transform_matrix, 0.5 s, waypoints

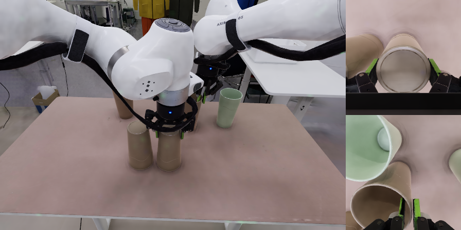R 556 -111 149, 0 7 -100, -2 -100 -7, 16. L 363 7 134, 17 0 -98, -3 -100 -1, 70. Camera -79 4 555, 79 -1 -61, 1 -100 3
right matrix: 1.000 -0.021 -0.002 0.556 -0.020 -0.998 0.067 -0.111 -0.003 -0.067 -0.998 0.149; gripper: 0.016
left matrix: 0.984 -0.026 0.175 0.363 -0.027 -1.000 0.002 0.007 0.175 -0.007 -0.985 0.134; gripper: 0.070

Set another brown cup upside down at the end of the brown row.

right matrix: 1.000 -0.020 -0.001 0.557 -0.020 -0.998 0.067 -0.111 -0.003 -0.067 -0.998 0.163; gripper: 0.000
left matrix: 0.985 -0.021 0.174 0.361 -0.022 -1.000 0.002 0.007 0.174 -0.006 -0.985 0.159; gripper: 0.083
